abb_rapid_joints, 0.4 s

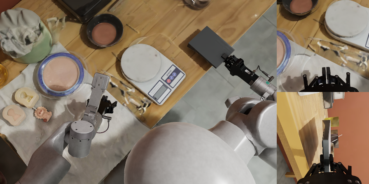R joints -63 10 38 -96 -67 -40 -36, 174 -459 54, 99 3 -14, 14 -8 99, 12. L joints -76 40 100 -121 -93 35 31, 352 -30 98, 35 -52 -78, -84 -54 -2, 2. Camera 110 40 1067, 18 -17 -97, -69 -73 0
T_ROB_R: MoveAbsJ [-63.5,10.5,38.2,-96.2,-67.3,-39.8,-36.3], vmax, fine, tool0;
T_ROB_R: g_MoveTo 11.7;
T_ROB_L: MoveAbsJ [-75.5,40.0,99.9,-121.4,-93.4,35.1,31.1], vmax, fine, tool0;
T_ROB_L: g_MoveTo 1.7;

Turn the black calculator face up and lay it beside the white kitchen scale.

T_ROB_R: MoveAbsJ [-73.1,11.0,39.0,-114.0,-38.7,-36.2,-11.3], vmax, fine, tool0;
T_ROB_R: g_MoveTo 0.0;
T_ROB_L: g_MoveTo 2.7;
